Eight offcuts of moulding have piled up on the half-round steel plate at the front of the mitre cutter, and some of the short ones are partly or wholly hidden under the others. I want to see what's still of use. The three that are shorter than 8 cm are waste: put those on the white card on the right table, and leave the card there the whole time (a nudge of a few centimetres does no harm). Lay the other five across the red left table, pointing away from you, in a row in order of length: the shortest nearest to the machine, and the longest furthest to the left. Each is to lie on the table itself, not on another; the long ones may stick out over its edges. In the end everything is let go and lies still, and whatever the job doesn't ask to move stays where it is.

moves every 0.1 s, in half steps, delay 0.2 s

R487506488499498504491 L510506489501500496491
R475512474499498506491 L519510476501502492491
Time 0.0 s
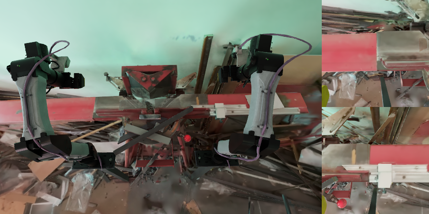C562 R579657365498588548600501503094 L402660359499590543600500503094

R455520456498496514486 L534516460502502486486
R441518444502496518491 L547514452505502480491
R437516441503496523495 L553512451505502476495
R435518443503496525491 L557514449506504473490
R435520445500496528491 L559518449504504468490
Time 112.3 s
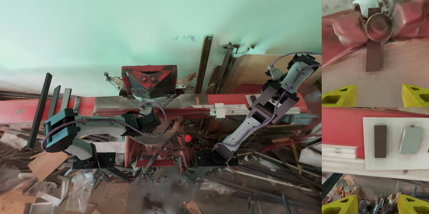C562 R637696369497599516599500513036 L482719339513582555598498481042

L489488519514498504500
L489488519514496504500
L489486519514496504500
L489486519513496506500
L490488517511498506500
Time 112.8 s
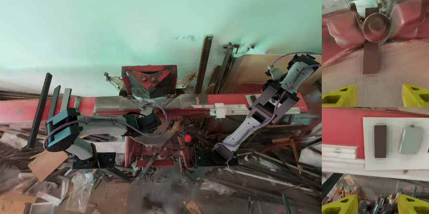C562 R637696369497599516599500513036 L482720340513582556598498480042

L492490513508498503500
L495492507
L497494504
L500496502
hold
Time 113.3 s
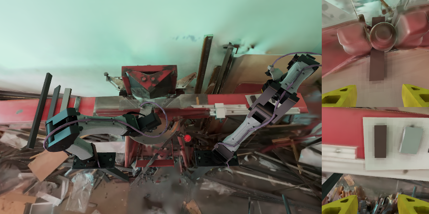C562 R637696369497599516599500513036 L481719342510579560598501482042

hold
hold
L502496498
hold
hold
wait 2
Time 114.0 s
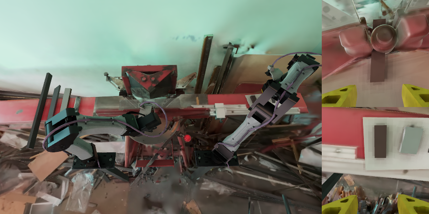C562 R637696369497599516599500513036 L481718342511579560598501482042

L499518504500504500500
L499534508500510500500
L500552514500510500500
L508562517498512500500
L518558517498510498500
L520550513498508498500
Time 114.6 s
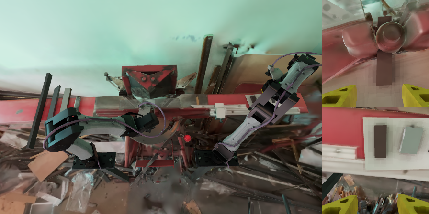C562 R637696369497599516599500513036 L479724344511579561598502480042

L519534509499506496500
L517528506
L510522501498504498487
L506520499498502500487
L504518497496502501493
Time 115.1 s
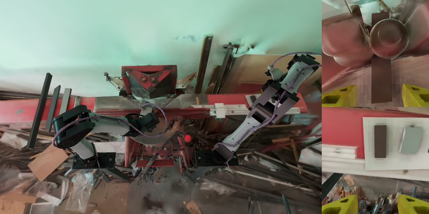C562 R637696369497599516599500513036 L481729346513578561597501477039

L503516496
L503516496
L503516496
L503512496498502502471
L504506499498502500471
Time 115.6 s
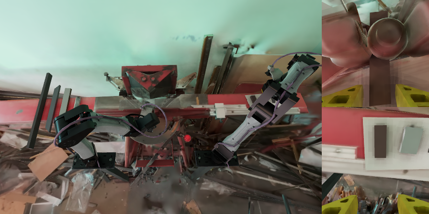C562 R637696369497599516599500513036 L481730346513579560597501477029

L504502501500502498482
L502502500500500500482
L500502500500500500482
L495500489
L493500479
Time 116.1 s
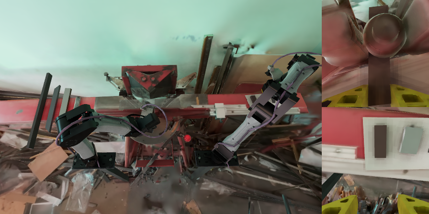C562 R637696369497599516599500513036 L482731346514579560597500476018

L489500460
L481500445
L474498422
L470498409
L470498419
L468456441500492502490
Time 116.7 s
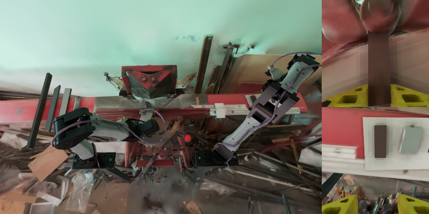C562 R637696369497599516599500513036 L481731338516579560597500474018

L467416459500490502490
L471400474502490502490
L482402483506492501490
L477442493505492507490
L472474496505494511490
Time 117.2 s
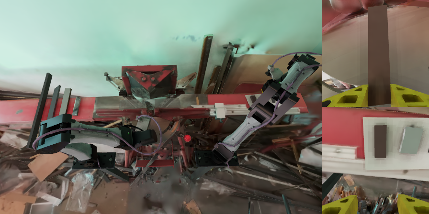C562 R637696369497599516599500513036 L480721327518580557596497474019

L478486501505494509490
L488482502506496503490
L494480503506496501490
L497480504506496499490
L499482504506498497490
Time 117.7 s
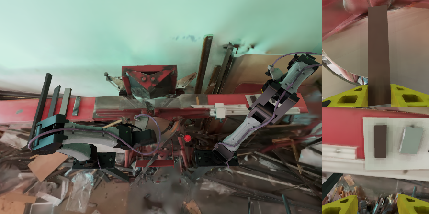C562 R637696369497599516599500513036 L477718326514581557597501475019

L501486504504498497490
L500490502
hold
hold
hold
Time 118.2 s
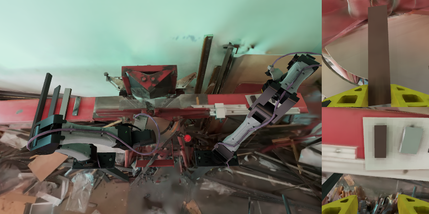C562 R637696369497599516599500513036 L476716326513579560597501477019

hold
L482494496
L463488493
L435486491500498500490
L408494492501496506490
L394500492501494510490
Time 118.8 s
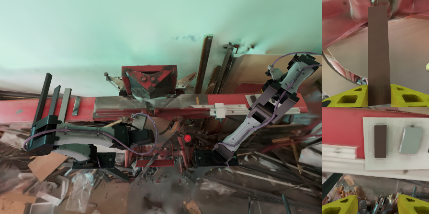C562 R637696369497599516599500513036 L475712326516578560597498477019

L420508495500494512490
L419510501498494512490
L412512506498494512490
L394510510498492512490
L414510507498496512490
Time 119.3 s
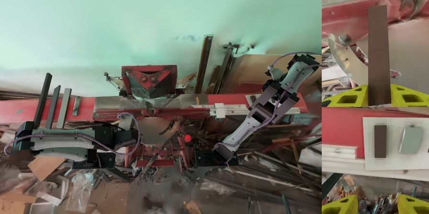C562 R637696369497599516599500513036 L461708325516577562598495480019

L418514507498498516490
L414520511496500518490
L401520515496500516490
L424520508494504513490
L434522507492508515490
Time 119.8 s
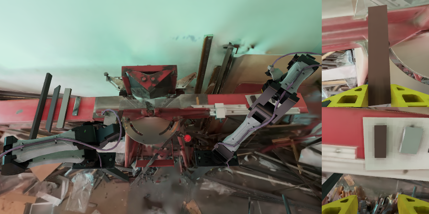C562 R637696369497599516599500513036 L442705330511574566599494490019

L438528512490512517490
L427526518490508511490
L454522512493516507490
L471522518493524505490
L478518529496530501490
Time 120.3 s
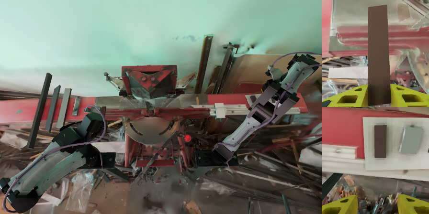C562 R637696369497599516599500513036 L424705334500574567600498502019

L460514543498522498490
L483508540503528496490
L489510549504534497490
L486510559509534495490
L463510568511522495490
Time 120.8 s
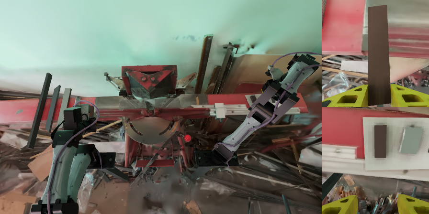C562 R637696369497599516599500513036 L411708337495578562600501507019

L474506559515522496490
L475506565519522496490
L468506570520518499490
L453512577518512498490
L465512566516512498490
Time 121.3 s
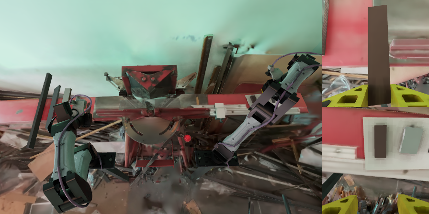C562 R637696369497599516599500513036 L402711345498579561600500503019

L465514566520510501490
L464516570524510501490
L460526569522508501490
L472522555520508501490
L486520543522508501490
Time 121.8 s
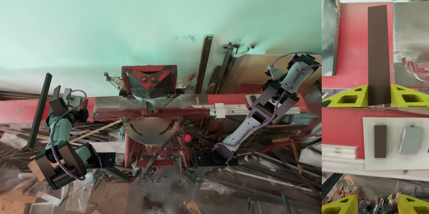C562 R637696369497599516599500513036 L393720354499580560600498505019

L495520534520508501490
L499530524516508498490
L502528518512506498490
L504522517514508498490
L506516515514508498490
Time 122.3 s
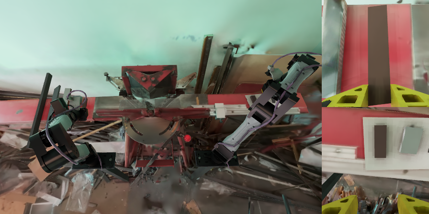C562 R637696369497599516599500513036 L389726358497578563600499505019

L509518511512508498490
L509516509510508497490
L509516509511508495490
L509518507509508495490
L511514506509508495516
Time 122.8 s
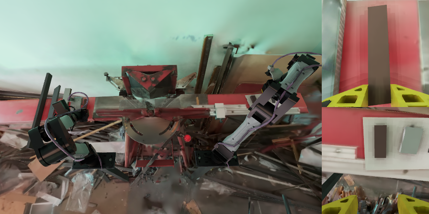C562 R637696369497599516599500513036 L389729360496577564600501505019

L512508504509508495516
L511504506509508495514
L514504504509508495500
L514506502507508495500
L514506500507508495500
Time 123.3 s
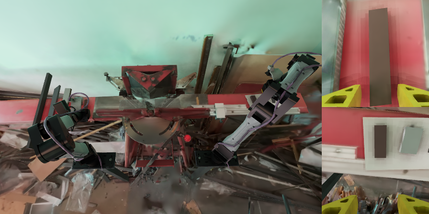C562 R637696369497599516599500513036 L388730360496576565600501505033

L512504500505506495500
L510500503504506497500
L506498503
hold
hold
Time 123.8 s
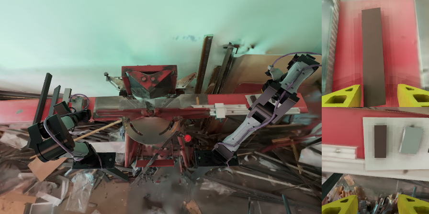C562 R637696369497599516599500513036 L390730360500574567600499502033

hold
hold
L500486498
L500468498
L498446500
L496426503
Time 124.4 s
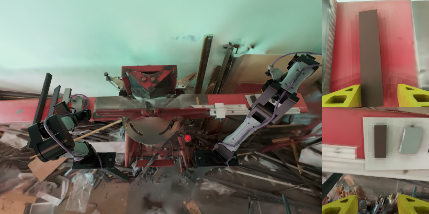C562 R637696369497599516599500513036 L391730360501574567600498501033

L496420501
L499424490
L505430478493498495500
L506428471493498495500
L509416463493500495500
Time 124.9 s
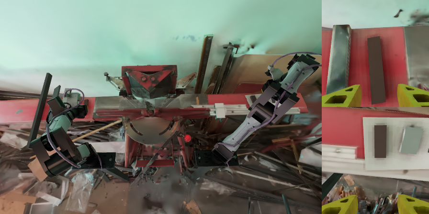C562 R637696369497599516599500513036 L389715361499572569600500502033

L508402457493500495500
L510412459493502495500
L513432461493502495500
L518470468491504495500
L517488478491502495500
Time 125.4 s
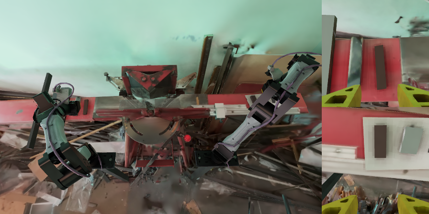C562 R637696369497599516599500513036 L388698356497571570600501503033

L512492487495502495500
L507486495
L502482498
L502480500
L500482502
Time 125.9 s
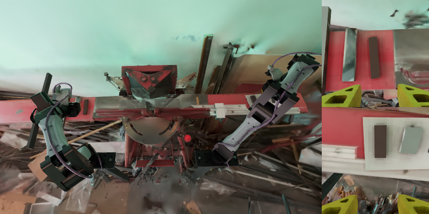C562 R637696369497599516599500513036 L390698353501575566600498502033

L500490500
L502496498
hold
hold
hold
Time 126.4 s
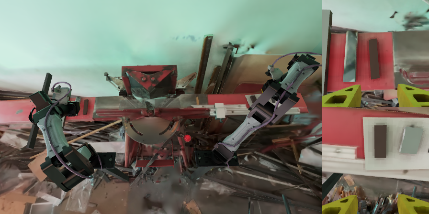C562 R637696369497599516599500513036 L390696353501574567600498502033

hold
hold
hold
hold
hold
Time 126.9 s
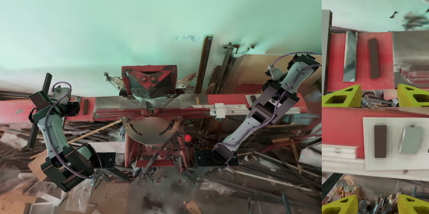C562 R637696369497599516599500513036 L390696353501574567600498502033

hold
hold
hold
hold
hold
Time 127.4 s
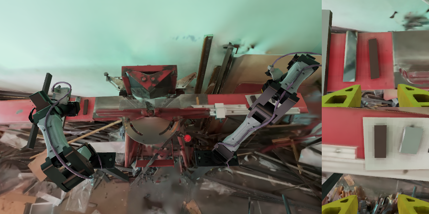C562 R637696369497599516599500513036 L390696353501574567600498502033

hold
hold
hold
hold
hold
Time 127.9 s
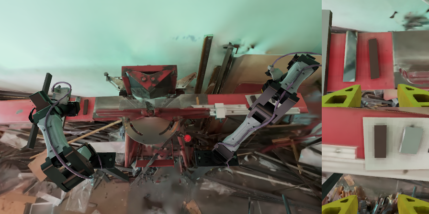C562 R637696369497599516599500513036 L390696353501574567600498502033

done
